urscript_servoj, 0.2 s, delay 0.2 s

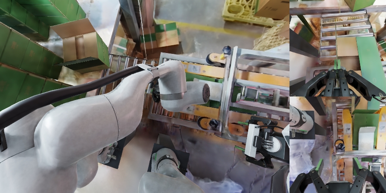R joints 2 -39 -35 -138 -8 97 -115, 285 -411 337, -1 26 -97, 100 5 1, 87. L joints -23 20 -24 -117 34 100 -153, 402 -28 140, 1 64 -77, 100 1 1, 3. Camera 294 -95 833, 9 14 -99, 25 -96 -11
servoj([0.0286, -0.6825, -0.6193, -2.4115, -0.1422, 1.6948, -2.0088]) # right
rq_move(12) # right
servoj([-0.3994, 0.3414, -0.4187, -2.0355, 0.5914, 1.7423, -2.6720]) # left
rq_move(245) # left

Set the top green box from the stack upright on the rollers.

servoj([-0.4706, 0.3824, -0.3697, -2.0141, 0.5690, 1.7389, -2.6974]) # left
rq_move(255) # left
